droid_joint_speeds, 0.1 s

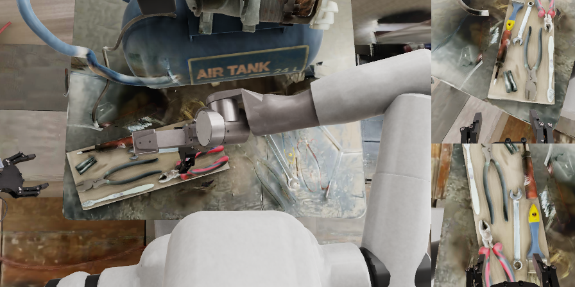R joints 93 19 -112 -111 85 46 -2, 271 88 120, 0 40 -92, 100 1 0, 69. L joints -86 110 115 -94 -41 -16 -65, 256 423 124, 26 -66 -71, -93 -37 1, 70. Camera 104 15 1100, 18 -2 -98, -10 -99 0

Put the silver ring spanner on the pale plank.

[0.03, 0.13, 0.01, -0.11, 0.00, -0.02, 0.01, 0.00, 0.00, 0.00, 0.00, 0.00, 0.00, 0.00, 0.00, 0.00]
